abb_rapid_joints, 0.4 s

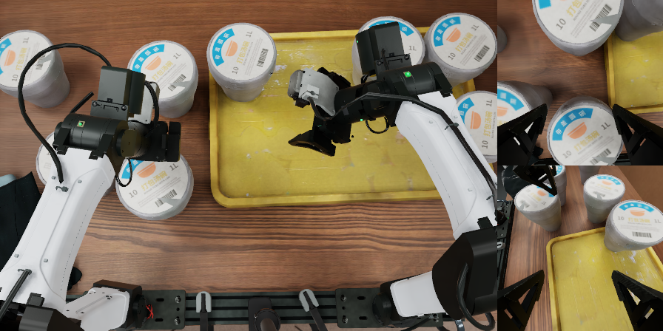R joints 12 94 78 -55 -40 -59, 326 -73 203, 12 69 -72, 98 -20 -3, 94. L joints -11 79 63 -54 -2 -5, 302 203 168, 35 -3 -93, -8 -100 0, 93. Camera 19 16 897, 30 1 -95, -1 -100 -1
T_ROB_R: MoveAbsJ [12.1,93.7,77.8,-55.1,-39.8,-58.9], vmax, fine, tool0;
T_ROB_R: g_MoveTo 93.6;
T_ROB_L: MoveAbsJ [-10.8,78.9,63.2,-53.8,-1.6,-4.9], vmax, fine, tool0;
T_ROB_L: g_MoveTo 93.3;

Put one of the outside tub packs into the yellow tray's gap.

T_ROB_R: MoveAbsJ [22.2,92.4,73.2,-46.0,-43.0,-54.2], vmax, fine, tool0;
T_ROB_L: MoveAbsJ [-2.7,62.2,60.7,-61.5,7.0,11.4], vmax, fine, tool0;
